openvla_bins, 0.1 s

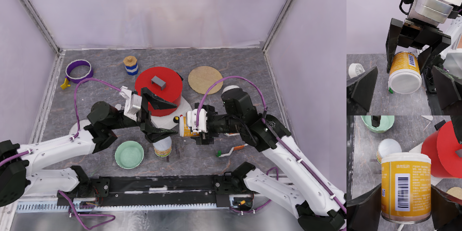R 68 37 715, -82 9 56, -1 -99 14, 66. L -3 8 654, 97 -13 -21, 1 88 -47, 87. Camera 903, 1 -47 -88

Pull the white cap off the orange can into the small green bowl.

128 127 128 129 128 128 73 131 127 130 128 127 125 255
